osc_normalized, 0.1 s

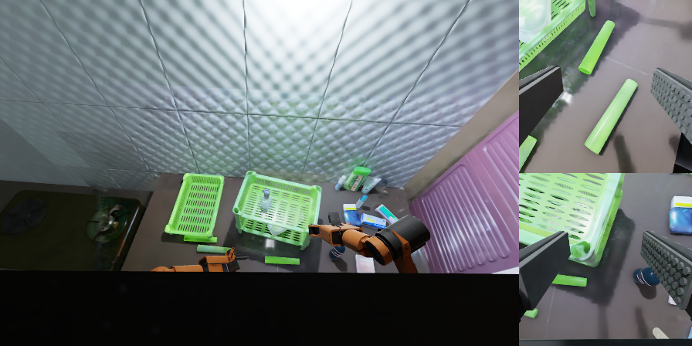R 348 -209 244, 50 4 -86, 7 -100 0, 61. L 239 30 136, 23 -64 -74, -94 -33 0, 71. Base. Camera 57 0 944, 59 0 -81, 1 -100 0

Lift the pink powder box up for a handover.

[-0.039, -0.077, -0.039, -0.001, 0.014, -0.017, -1.00, 0.000, 0.000, 0.000, 0.000, 0.000, 0.000, -1.00, 0.000, 0.000, 0.000]
